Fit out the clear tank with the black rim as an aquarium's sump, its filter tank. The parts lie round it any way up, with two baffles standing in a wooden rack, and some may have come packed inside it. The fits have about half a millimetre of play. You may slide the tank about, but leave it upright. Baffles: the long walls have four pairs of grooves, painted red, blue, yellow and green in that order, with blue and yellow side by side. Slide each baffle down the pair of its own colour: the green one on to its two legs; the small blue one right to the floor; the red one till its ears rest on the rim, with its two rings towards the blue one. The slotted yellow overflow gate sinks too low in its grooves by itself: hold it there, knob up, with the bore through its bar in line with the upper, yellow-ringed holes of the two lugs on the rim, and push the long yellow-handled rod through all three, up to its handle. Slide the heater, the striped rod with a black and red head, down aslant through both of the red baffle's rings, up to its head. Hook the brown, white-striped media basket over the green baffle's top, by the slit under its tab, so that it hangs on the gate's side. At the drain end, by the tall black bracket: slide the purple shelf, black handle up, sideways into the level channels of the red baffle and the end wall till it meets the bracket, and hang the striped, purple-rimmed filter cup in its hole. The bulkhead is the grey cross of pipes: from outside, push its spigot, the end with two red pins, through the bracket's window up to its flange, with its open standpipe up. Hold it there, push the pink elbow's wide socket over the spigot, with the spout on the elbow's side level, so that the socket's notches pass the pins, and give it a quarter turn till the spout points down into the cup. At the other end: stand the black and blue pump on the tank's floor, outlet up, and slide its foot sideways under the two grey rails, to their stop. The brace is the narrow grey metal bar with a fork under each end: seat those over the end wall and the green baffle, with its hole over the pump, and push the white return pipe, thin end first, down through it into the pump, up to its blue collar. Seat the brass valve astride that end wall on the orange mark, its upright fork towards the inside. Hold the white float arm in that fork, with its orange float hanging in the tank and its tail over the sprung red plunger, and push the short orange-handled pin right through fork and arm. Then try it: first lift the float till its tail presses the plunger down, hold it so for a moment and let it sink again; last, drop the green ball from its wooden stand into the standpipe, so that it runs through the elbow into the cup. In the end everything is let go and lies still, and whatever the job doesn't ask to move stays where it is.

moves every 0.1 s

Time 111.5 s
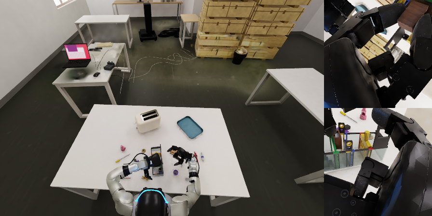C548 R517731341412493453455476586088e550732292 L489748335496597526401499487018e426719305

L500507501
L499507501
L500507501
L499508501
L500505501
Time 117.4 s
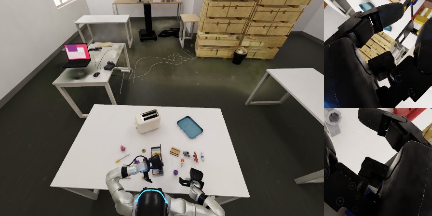C548 R554759315499600501512500599043e568707262 L490739329496596527401500487029e425717305

Re498512492 L500500500500500500505
Re495525484 L500500500500500500505
Re492533479 L500500500500500500505
R503494505503499497500e489532481 L500500500500500500505
R502497501e485535480 L500500500500500500505
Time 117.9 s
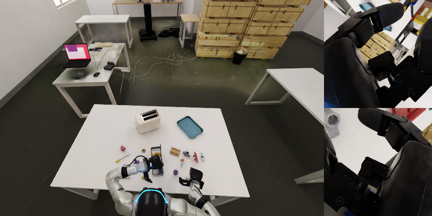C548 R553759316498600501510499599043e566716257 L490739329496596527401500487029e425717305

R502501497e480538479 L500500500500500500505
R503500497e479536482 L500500500500500500505
R504501496498502498500 L500500500500500500505
R504502494497502498500 L500500500500500500505
R502503495497502499500 L500500500500500500505
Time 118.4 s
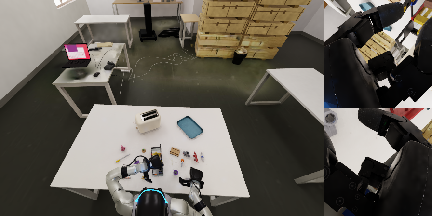C548 R553758316499600502510498599043e561724252 L490739329496596527401500487029e425717305

R501502497 L500500500500500500505
R500502498 L500500500500500500505
L500500500500500500505
L500500500500500500505
L500500500500500500505
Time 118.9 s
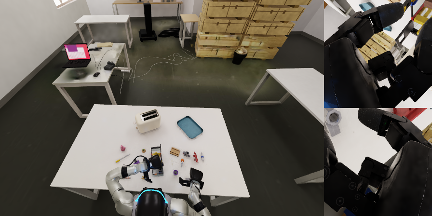C548 R554759315499600500511500599043e560726251 L490739329496596527401500487029e425717305

L500500500500500500505
L500500500500500500505
R500505500 L500500500500500500505
R501509499500499500500 L500500500500500500505
R501512499 L500500500500500500505
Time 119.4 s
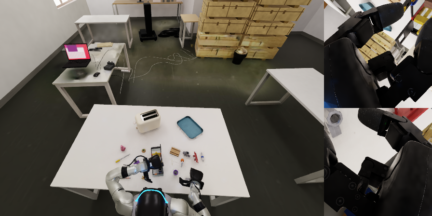C548 R554760315500600501511499599043e560727251 L490739329496596527401500487029e425717305

R500511498499498499500 L500500500500500500505
R499511498 L500500500500500500505
R499510498 L500500500500500500505
R499510499 L500500500500500500505
R498509499 L500500500500500500505
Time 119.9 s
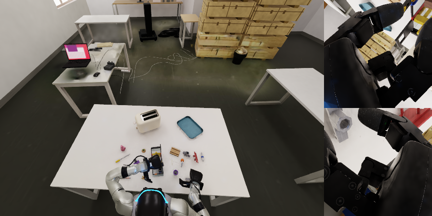C548 R554765315500600500510500599043e559728251 L490739329496596527401500487029e425717305

R498506500 L500500500500500500505
R498502500 L500500500500500500505
R499501500500499501460 L500500500500500500505
R499501500500499501460 L500500500500500500505
R499500500500500501471 L500500500500500500505
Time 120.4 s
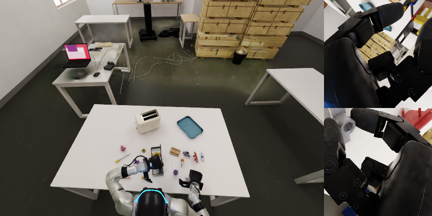C548 R554765315500600500509500600018e559728251 L490739329496596527401500487029e425717305

R499501499500500500485 L500500500500500500505
R499501499500500500485 L500500500500500500505
R498500499500500500485 L500500500500500500505
R498500499 L500500500500500500505
L500500500500500500505
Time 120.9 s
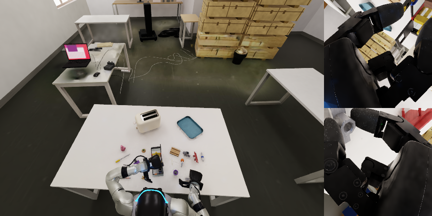C548 R554765315500600500510500600018e559728251 L490739329496596527401500487029e425717305

L500500500500500500505
L500500500500500500505
L500500500500500500505
L500500500500500500505
R500495500500499501490 L497499501493497495509
R499489499 L495498501486493490509
R493483499501489501490 L492497502476489482514
R487479500502481500490 L491496502471487478513
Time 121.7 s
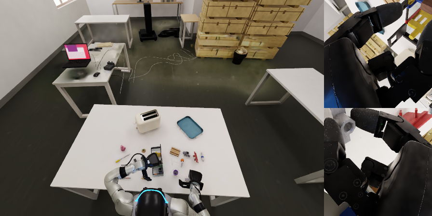C548 R552763313500600499503501600018e560725250 L488739329507599508403509477035e423718302

R479477500502469500490 L490495503468486476517
R473475502502462501490 L491494503468486475515
R468474503502457501490 L491493503468486474518
R465475503502456502490 L490493503468486474515
R469480503502462502490 L490492503468486475519
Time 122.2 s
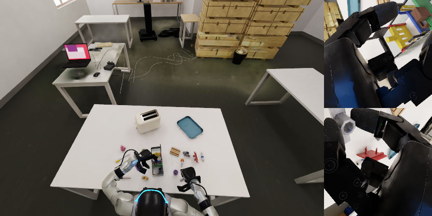C548 R540753314501600500447500585018e565715253 L484737331544584467418522448049e420723296

R471484504502466503490 L490492504468485475516
R476489504501475503490 L490492503468485475518
R480494503499481502490 L490493502467486475515
R483497502498487502490 L490493503468486475518
R484497502498488501490 L490493503468486474515
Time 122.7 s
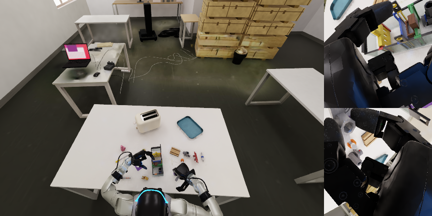C548 R530749316499600502421498561018e568713262 L479735332576540449440515422066e419727290

R484497502498489501490 L490494503468486475518
R484497503499489501490 L490493503467486475515
R481497503498489502490 L490493502468486475518
R479497503499489502490 L490494502468486475515
R475497503498487501490 L492494501474489479515
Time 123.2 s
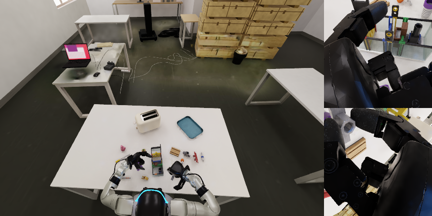C548 R521747318498600502410497544018e567716271 L474733334592488462461491408082e419732284

R473497504498485501490 L495494500479492483512
R473497506499484501490 L498496499488496490509
R474499506498484500490 L500498498494499495507
R477500508499485500490 L501500499498500498506
R477500509499485500490 L501501498498500499505
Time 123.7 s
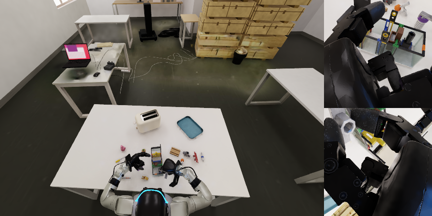C548 R508746321496600502402496521018e561722284 L472732335592473470465482408087e419733282

R481501511499485500490 L501501498499500499505
R482501513499485500490 L501501498499500499505
R485502513499486500490 L501500499499500500505
R486501512499487501490
R490500511499490501490
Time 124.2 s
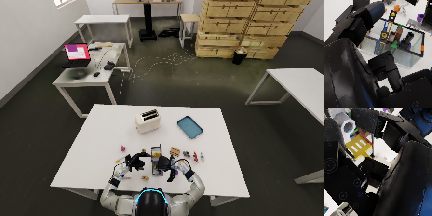C548 R501747326497600501400497498018e554724295 L472732335592472471465481408088e419733281

R491499510499491501490
R493497509500494502490
R493496508500495502490
R494495507501496502490
R493494507501496502490
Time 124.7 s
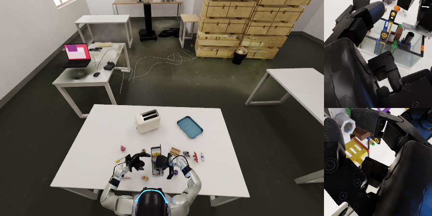C548 R498749328498600500401498489018e550723300 L472732335592472471465481408088e419733281

R495493506501498502490
R497493505
R498493504
R498493504
R498492504
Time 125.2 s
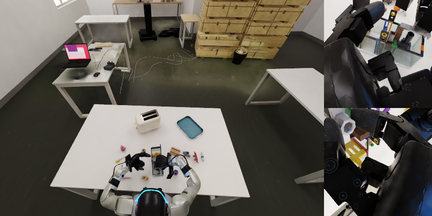C548 R498749329498600500401498487018e550723301 L472732335592473471465481408088e419733281

R497492504
R497493503
R498496502
R499497501
R499498501
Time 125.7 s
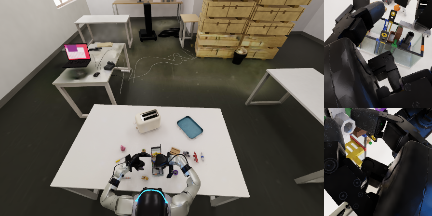C548 R497747329497600500401497488018e549722301 L472732335592473471465481408088e419733281

hold
hold
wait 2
R500503500
R500506500
R500507500
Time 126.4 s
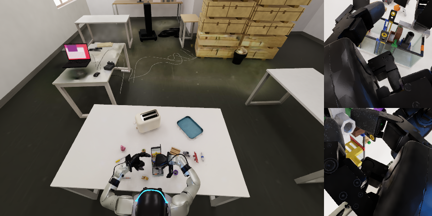C548 R497748330495600501401495487018e549723301 L472732335592473471465481408088e419733281

R501508500
R501508499
R501509499
R501510499
R501508499
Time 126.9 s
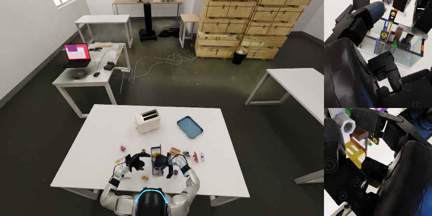C548 R496750330495600501401495487018e549724301 L472732335592473471465481408088e419733281

R502505500
R502504500
R502503500
R501503500
R501503500
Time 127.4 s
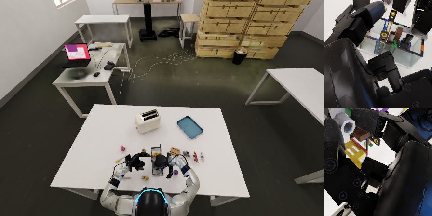C548 R497750330495600501401495487018e548724301 L472732335592473471465481408088e419733281

R501503500
R501502500
hold
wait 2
R500501500499500500521
R500501500499500501521
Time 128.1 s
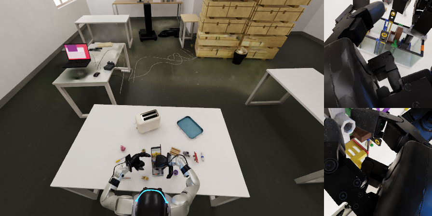C548 R497751330496600500401496488020e548724301 L472732335592473471465481408088e419733281

R500501500499500500517
R500499499500499501510
R499498499500499501508
R499498499500499501506
R499499499500500501505
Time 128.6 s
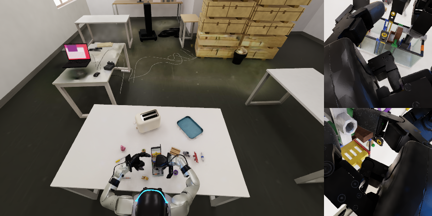C548 R497751330496600500401496488028e548724301 L472732335592473471465481408088e419733281

R499499499500500500505
R500499500501500500505
hold
hold
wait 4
R500492500 L500503497506505503500
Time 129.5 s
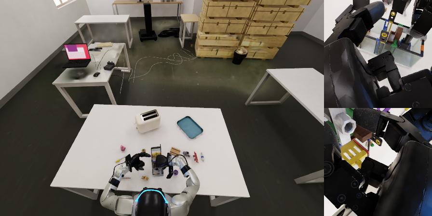C548 R497751330496600501401496487029e549724301 L473732334591473470465481408088e419732282

R500483499 L500506495512510507500
R505472501496503505500 L500511493522516513494
R509466503493506510500 L499514492527520517494
R514467506490510514500 L499516490530523519490
R517469508488513516500 L499517489529524519491
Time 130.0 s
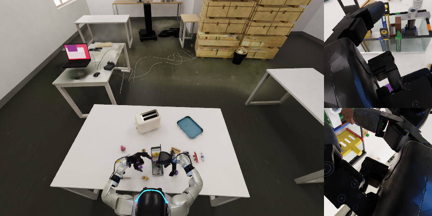C548 R501740331486599494401485497029e552720300 L473736331582505442442502418084e420731287

R515474508488512515500 L500517489529524519487
R513479507489511513500 L500517489530523519490
R509484506492508510500 L500517489530523519487
R509487505494507508500 L499516489530524519490
R506492503496504505500 L500516490530524519487
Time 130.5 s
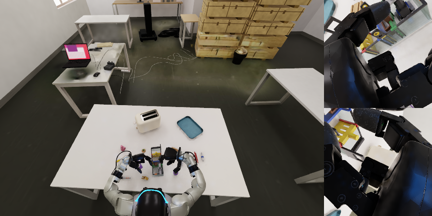C548 R506732333469594485405470512029e556718297 L473742325550553431415513449067e422730292

R504496502498503503500 L500516490530524519490
R501499501 L500516489530524519487
L500515489530525519490
L500514489531525519487
L500514490531525519490
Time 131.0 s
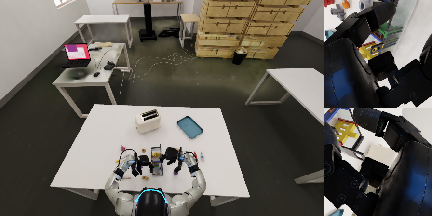C548 R506732333467593485406469514029e556718297 L472748320512585449402504483053e423728295

L500514490530524518487
L500514491530524518490
L500512492527522516489
L501511493525520515492
L501508494519515511492
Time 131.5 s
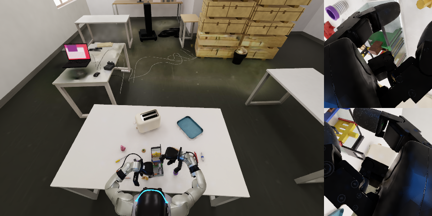C548 R506732333467593485406469514029e556718297 L472754316477597495404478516037e423728295

L501507495515512509495
L501505497508506505500
L501503499503503502500
hold
hold
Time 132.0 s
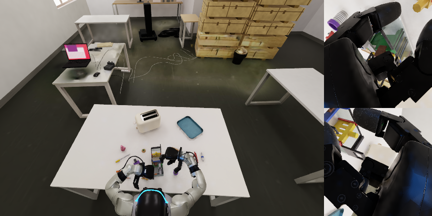C548 R506732333467593485406469514029e556718297 L472756315471595507407470521034e424729295

hold
hold
hold
hold
L500506500
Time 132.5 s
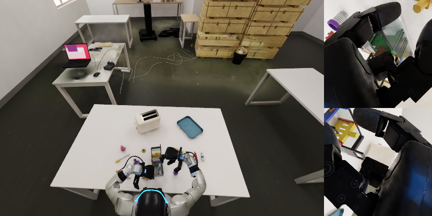C548 R506732333467593485406469514029e556718297 L472756315471596506407471521034e424729295

L499510501
L499512501501499500500
L499510501
L499509501
L499508501
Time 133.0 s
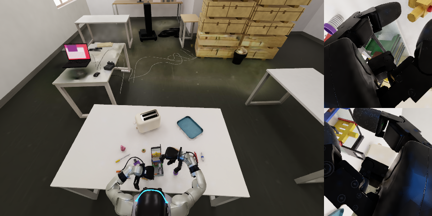C548 R506732333467593485406469514029e556718297 L472760315471596506407470521034e424731294

L499509501
L499508501
L499505501
L499502500
L500501500500500500468
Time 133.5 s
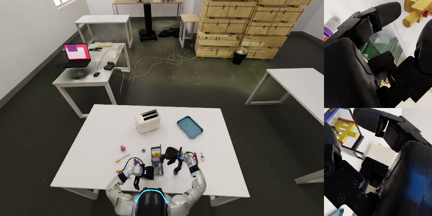C548 R506732333467593485406469514029e556718297 L471763315471595507407470521034e424732293

L500501499500500500468
L500500499500500500479
L500500499500500500494
L501500499499500500494
L500500500499500500494
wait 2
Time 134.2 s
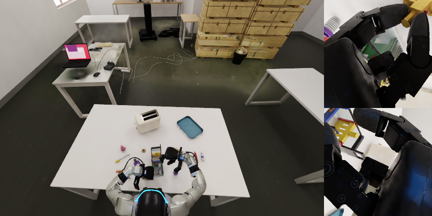C548 R506732333467593485406469514029e556718297 L471763315471595506407470520010e424732293

hold
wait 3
R500498500503502502500
R500496500506505505500
R498492500512509508500
R497489500516512510500
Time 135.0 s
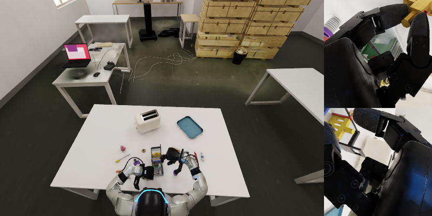C548 R507731333459591494410461520029e558720292 L471763315471595506407470521010e425732293

R496485501521516513500
R495481501525519516500
R495478501528521517500
R496476502529522517500
R496477502529521517500
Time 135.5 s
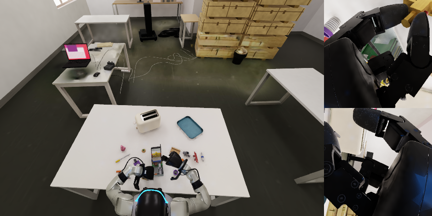C548 R505725333443573538431433526029e560728278 L471763315471595506407470521010e425732293

R495478501528521517500
R496479501528522517500
R496479500529523518500
R496481499528523516500
R494483497526521515500
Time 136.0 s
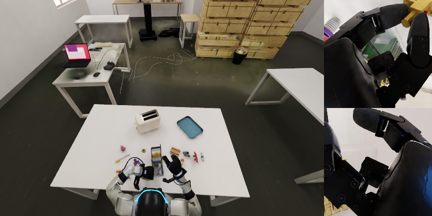C548 R505716334449533580462409513029e549741269 L471763315471595506407470521010e424732293

R493487496520516511500
R493491495516512508500
R494496495509506504500 L500493500
R494500496504502501500 L501486501499499499494
R494501496 L503475504496497492494
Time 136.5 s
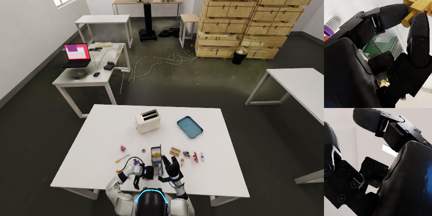C548 R505712334460513591471404501029e540746267 L471761315471596504407471521010e424731294

R494501496 L506468506492495485494
R494501496 L507461509488492477494
R494501496 L510456511485489473494
R495501497 L510455513482485470494
R497500497 L512456515480483468494
